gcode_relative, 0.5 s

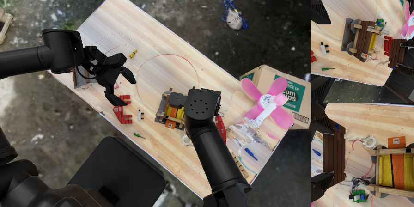R 523 -146 195, -4 -38 -92, 94 31 -17, 87. L 416 175 203, 2 -68 -73, -88 -36 30, 108. Camera 342 -12 985, 14 11 -98, 62 -78 0

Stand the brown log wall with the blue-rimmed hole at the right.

T1 G91 G1 X-5.3 Y65.5 Z13.6 A6.4 B-5.9 C-0.8 S46.9
T2 G91 G1 X0.0 Y0.0 Z0.0 A0.0 B0.0 C0.0 S107.5
